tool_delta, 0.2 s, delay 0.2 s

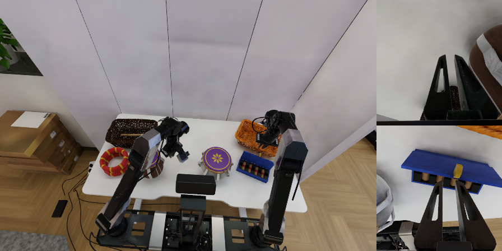R 416 757 503, -1 100 9, 97 3 -23, 17. L -71 807 470, -6 100 -2, -75 -6 -66, 12. Camera 928, 2 76 65, 100 -2 0

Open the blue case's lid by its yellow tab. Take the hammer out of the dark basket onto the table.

R489421495513509443486 L413494478514473466505
